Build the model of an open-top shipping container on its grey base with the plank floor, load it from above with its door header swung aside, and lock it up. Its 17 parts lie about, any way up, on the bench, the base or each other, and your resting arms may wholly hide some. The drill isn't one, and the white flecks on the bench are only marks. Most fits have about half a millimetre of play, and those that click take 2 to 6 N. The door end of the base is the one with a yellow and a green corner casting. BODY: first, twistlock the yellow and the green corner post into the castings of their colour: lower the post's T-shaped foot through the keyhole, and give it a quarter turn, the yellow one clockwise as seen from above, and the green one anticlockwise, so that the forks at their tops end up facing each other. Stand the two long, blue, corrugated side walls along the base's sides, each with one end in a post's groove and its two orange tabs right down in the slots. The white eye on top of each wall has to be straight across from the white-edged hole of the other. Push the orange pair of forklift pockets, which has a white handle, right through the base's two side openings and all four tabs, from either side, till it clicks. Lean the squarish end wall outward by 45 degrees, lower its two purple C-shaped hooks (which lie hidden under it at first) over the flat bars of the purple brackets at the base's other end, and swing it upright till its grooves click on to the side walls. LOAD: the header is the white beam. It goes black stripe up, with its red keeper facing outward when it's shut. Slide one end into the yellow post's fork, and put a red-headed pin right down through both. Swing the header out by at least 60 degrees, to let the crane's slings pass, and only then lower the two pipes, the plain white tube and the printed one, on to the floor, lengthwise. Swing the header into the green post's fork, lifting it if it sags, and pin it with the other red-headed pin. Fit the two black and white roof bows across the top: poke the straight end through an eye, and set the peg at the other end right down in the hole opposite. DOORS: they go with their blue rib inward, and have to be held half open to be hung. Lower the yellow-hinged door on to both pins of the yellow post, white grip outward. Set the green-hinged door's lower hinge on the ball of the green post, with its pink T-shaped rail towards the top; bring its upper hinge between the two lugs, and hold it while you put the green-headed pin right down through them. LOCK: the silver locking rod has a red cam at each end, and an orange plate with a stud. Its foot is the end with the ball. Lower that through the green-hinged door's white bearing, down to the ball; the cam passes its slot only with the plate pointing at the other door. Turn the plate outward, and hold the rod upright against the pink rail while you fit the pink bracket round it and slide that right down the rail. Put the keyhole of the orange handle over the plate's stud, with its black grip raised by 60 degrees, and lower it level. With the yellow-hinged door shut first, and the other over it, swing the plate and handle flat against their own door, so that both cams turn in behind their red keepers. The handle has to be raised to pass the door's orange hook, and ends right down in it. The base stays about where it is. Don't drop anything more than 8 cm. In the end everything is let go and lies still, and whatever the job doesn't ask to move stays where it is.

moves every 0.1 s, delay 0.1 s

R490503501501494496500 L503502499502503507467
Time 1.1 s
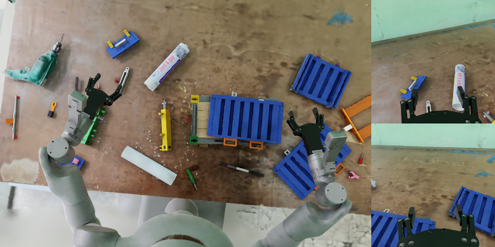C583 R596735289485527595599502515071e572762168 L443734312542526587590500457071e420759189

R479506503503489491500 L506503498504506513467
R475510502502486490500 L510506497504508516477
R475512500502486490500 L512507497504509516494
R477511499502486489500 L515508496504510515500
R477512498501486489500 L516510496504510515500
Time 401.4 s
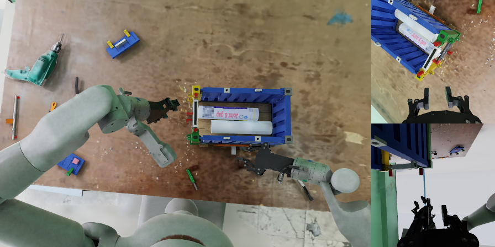C583 R544714253413542527471501404023e627692159 L493708283543589512425543450029e401649228

R526517492497509501500
R527520493496511500500
R529523493494512499500e488494469
R519516495496508499500e492492481
R519519494495507499500
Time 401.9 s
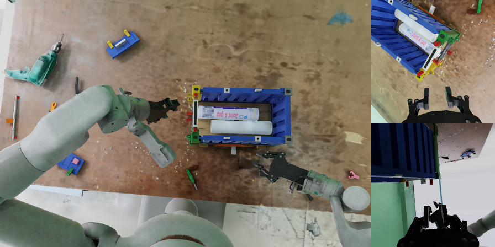C583 R556722250419544538455496411023e622693145 L493708283543589512425543450029e401649228

R523523494494509498500
R523522495494509497500
R523522495494509496500
R525524494494509496500
R526525492494510496500
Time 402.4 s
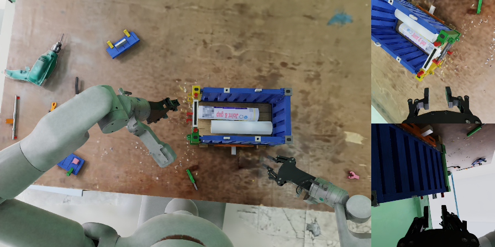C583 R567733247428552545442491419023e618691138 L493708283543589512425543450029e401649228

R527526491494509495500e491488487
R527527490493509494500e492486490
R527528490492509494500
R527527489493508493500
R527526488493507493500
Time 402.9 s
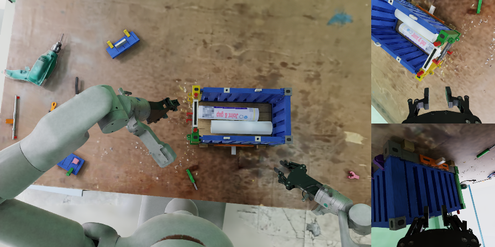C583 R580745243442564550430490429023e615687132 L493708283543589512425543450029e401649228

R527526487493508493500
R527525487493507493500e495486496
R526525485493506492500e497484498
R527526484492506491500
R527525483492506492500
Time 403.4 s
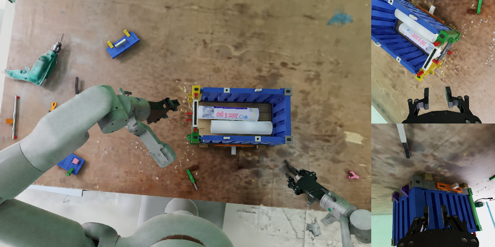C583 R595759237459578547420494440023e613682130 L493708283543589512425543450029e401649228

R527523484493505492500
R524522485494504492500
R515515489496502495500e500489503
R512512490496502496500e500487504
R514512490496502495500
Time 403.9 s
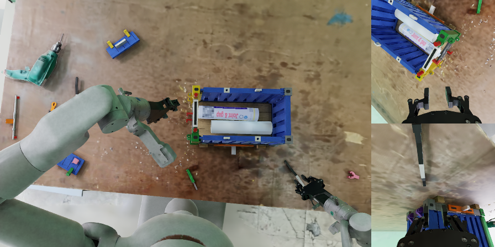C583 R604766232469585543417498444023e612678130 L493708283543589512425543450029e401649228

R513512490496501495500
R510509492497501497500
R508508493497501498500
R507507494498501498500
R506506496498501498500e501491505
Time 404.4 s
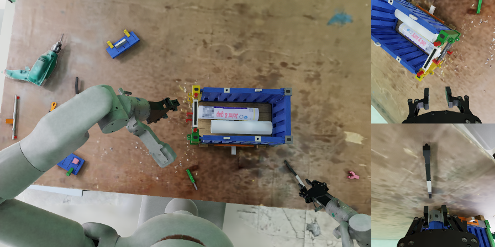C583 R609770228475588540416501446023e612676131 L493708283543589512425543450029e401649228

R505505496498501498500e501490505
R504506495
R504505496499500498500
R504505496
R502503497
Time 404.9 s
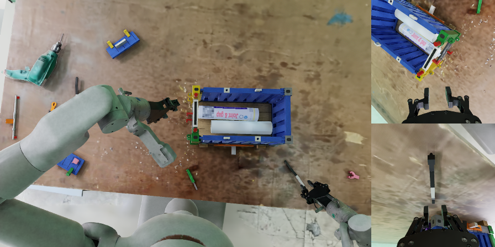C583 R611772227479590539416503447023e612674133 L493708283543589512425543450029e401649228

R501502498
hold
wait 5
R497510506499500500500
R495518511
R494514509
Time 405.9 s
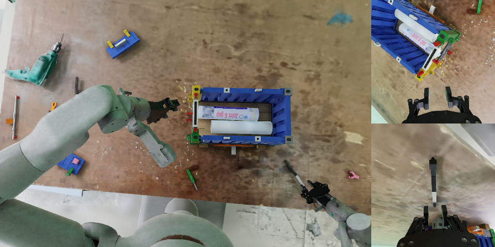C583 R611776229479590538415503447023e614674135 L493708283543589512425543450029e401649228

R495513506
R496514506e509500515
R495511505e508498513
R497510503
R498509504
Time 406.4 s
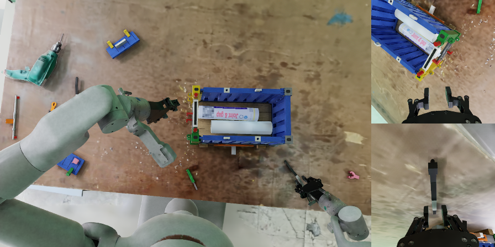C583 R609781231479590538415503447023e618676140 L493708283543589512425543450029e401649228

R497508504
R497507503
R498506503
R498505502
R498504502
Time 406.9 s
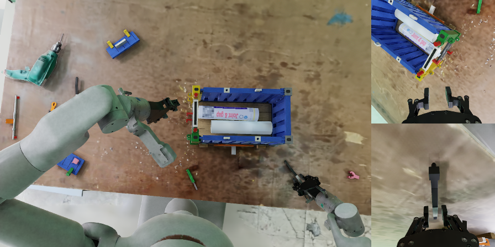C583 R608785232479590538416503446023e620677143 L493708283543589512425543450029e401649228

R498503502
R499502502
R499501501500499500487
R500500500500499500487
R500500500500500500490
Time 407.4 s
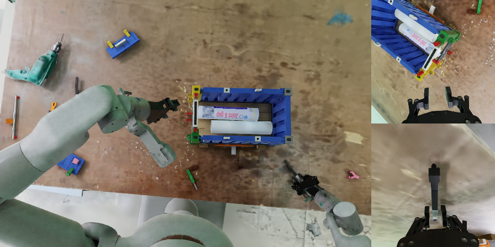C583 R608785233478590537416502446013e620678144 L493708283543589512425543450029e401649228

hold
hold
hold
hold
R499501501500500500491
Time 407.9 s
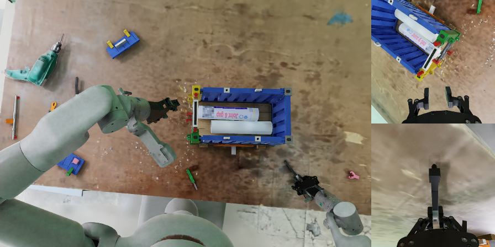C583 R608786233479590537416502446009e620678144 L493708283543589512425543450029e401649228

R499502502500500500491
R499502501500500500493
R499502500500500500493e501497504
R500501499499500500493e501497504
R499502498
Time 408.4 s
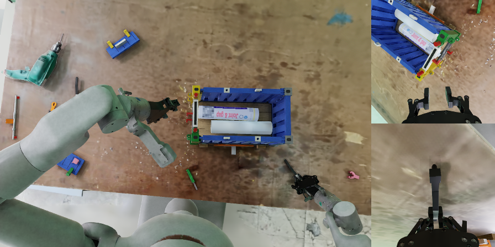C583 R608786234479590538416503446008e620677144 L493708283543589512425543450029e401649228

R499502498
hold
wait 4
R500497499
R500493500
R501481501
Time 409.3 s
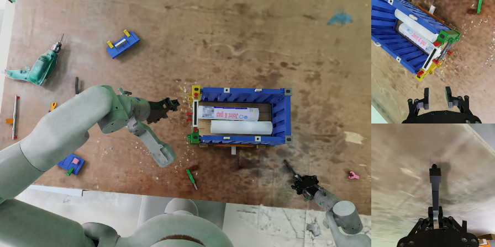C583 R608785233478591536416501446008e620677144 L493708283543589512425543450029e401649228

R502470503
R502465503
R502464503
R502477503
R503490503e497493499
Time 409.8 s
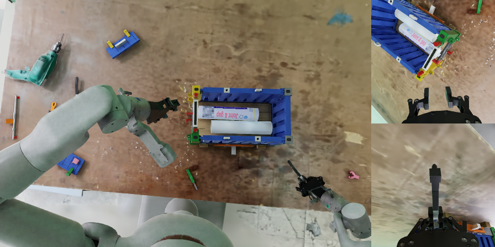C583 R608772233479591536416502446008e617674139 L493708283543589512425543450029e401649228

R501497501e499494502
hold
hold
R501498501
hold
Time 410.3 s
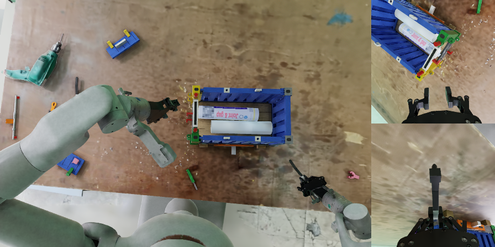C583 R608771233479591537416502446008e616673139 L493708283543589512425543450029e401649228

hold
hold
hold
R503484515504506503493
R506467529507511506493
R505457537510512507494
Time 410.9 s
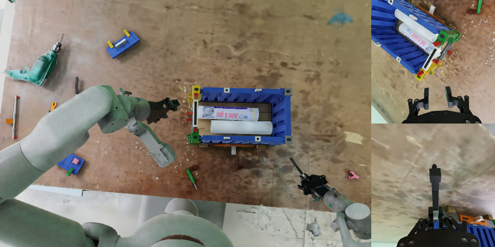C583 R608765238477588542412500453008e616674138 L493708283543589512425543450029e401649228

R500456538512512507494
R493457537513511509494
R488458535513510510494
R484458534512508511494
R479457534512507512494
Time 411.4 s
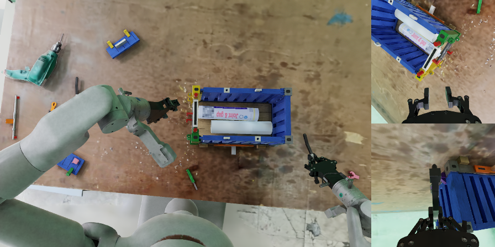C583 R604744256474573564405491471008e616678137 L493708283543589512425543450029e401649228

R475458533512506512494
R472459530511505512494
R467460528508503513494
R463461526507502513494
R458466524504500511494e512505521
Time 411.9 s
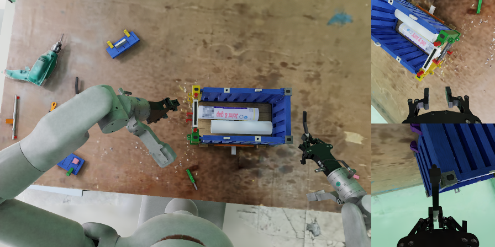C583 R590724271466554577407472478008e620683141 L493708283543589512425543450029e401649228

R455469521501499509494e514505527
R457481515497498506494
R460489511495497503494
R468492508496498502494
R469498507492498498494
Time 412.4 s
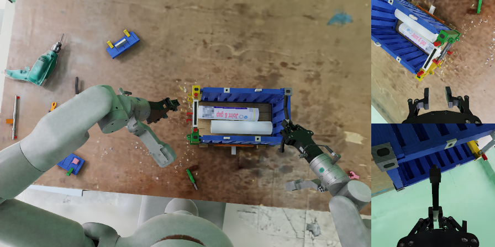C583 R572714278460554574410461480008e625687156 L493708283543589512425543450029e401649228

R468506506487499494494
R471510506487499492494
R478514504487500490494
R487516504487501488494
R490516505488501488494
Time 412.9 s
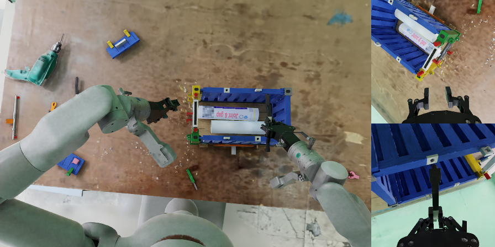C583 R563722279474577559404473492008e628693180 L493708283543589512425543450029e401649228

R493517505489502488494
R494514505491502489494
R494510505494501491494
R495508504495500493494
R498505504497500494493
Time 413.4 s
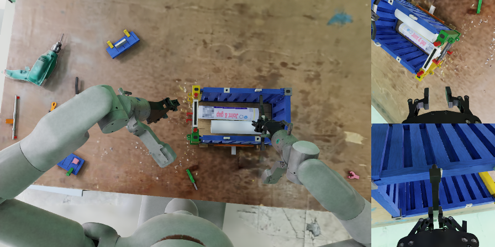C583 R561730281491588546400490499008e625691198 L493708283543589512425543450029e401649228

R499502505498501495493
R499503504498501495493
R499503504498501495493
R499503504498501495493
R499503503498500496493
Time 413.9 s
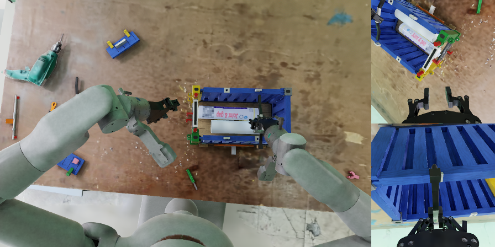C583 R561733282499591542400498501008e623683203 L493708283543589512425543450029e401649228

R499500502
Re498492501
Re499494500
hold
hold
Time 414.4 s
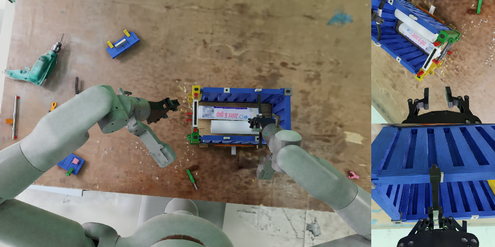C583 R561733282501591541400500501008e621680204 L493708283543589512425543450029e401649228

hold
hold
R499500503
R498500505500500501493
R499500505
R500500502e498489499
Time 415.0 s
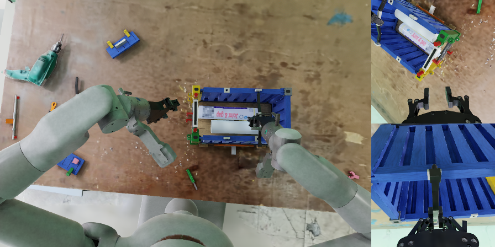C583 R560733284500591541400499501008e621679205 L493708283543589512425543450029e401649228

Re498489498
R501497502
R500499503
R500501504
R500500504e496484499
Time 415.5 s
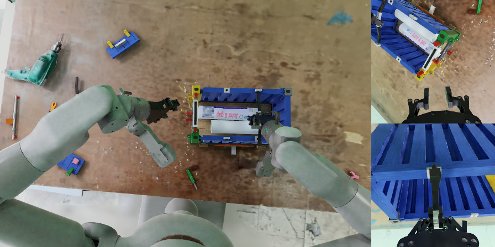C583 R560733285500591541400500501008e620676205 L493708283543589512425543450029e401649228

R500500504e495480498
R502497505
R502498505
R501499504
R501500504e495485499
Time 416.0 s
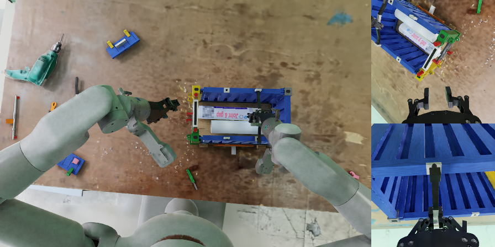C583 R560733286500591541400499501008e619671205 L493708283543589512425543450029e401649228

R501501504e494483499
R501499504
R501499504
R501499504
R501500504e495489500
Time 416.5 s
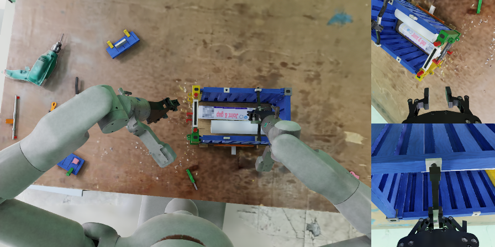C583 R560733288500591541400499501008e617668205 L493708283543589512425543450029e401649228

R501501503e496488498
R501500501502500499493
hold
R501501499502500500493
R501501500503500500493
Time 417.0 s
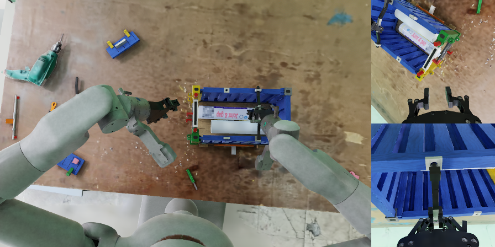C583 R560734289500590543400500501008e617665205 L493708283543589512425543450029e401649228

R501502500
R501503499502500501493e500494495
R501503499502500501493e500494494
R500500500
hold
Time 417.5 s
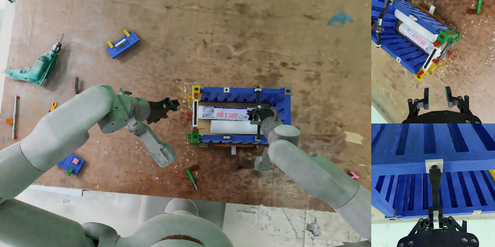C583 R560734289500588547400499501008e617665203 L493708283543589512425543450029e401649228

hold
hold
hold
hold
hold
hold
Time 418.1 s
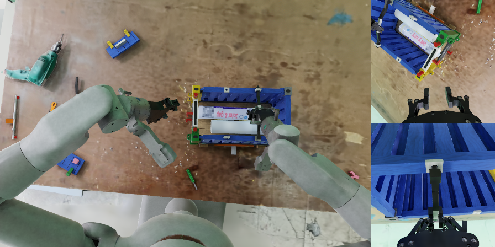C583 R560734289500588547400499501008e617664203 L493708283543589512425543450029e401649228

R500498500
R500496500
R501497500498500500494
R501498499495500500494
R501499500497500499494
hold
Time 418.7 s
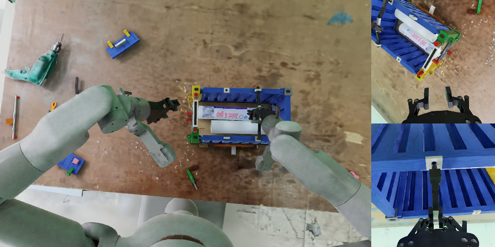C583 R560733289499591542400499501008e616663204 L493708283543589512425543450029e401649228

hold
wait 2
R501500499
R501500499501501500494
hold
R501501499502501500493
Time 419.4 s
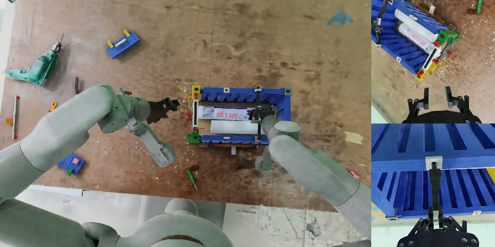C583 R560733289500590543400499501008e616663204 L493708283543589512425543450029e401649228

R501501499503501500493
R501502499
R501502500502500501493e501497495
R501503500503500500493e501497495
R501502499503500500493
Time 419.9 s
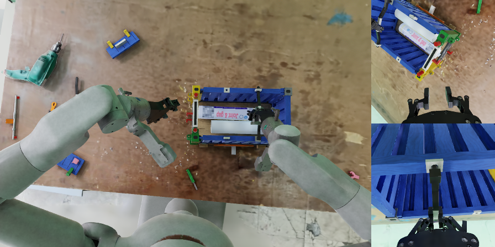C583 R560734289500588547400499501008e617663203 L493708283543589512425543450029e401649228

R500502499503501500493
R500502499
R500502499502500500493
hold
R501502499
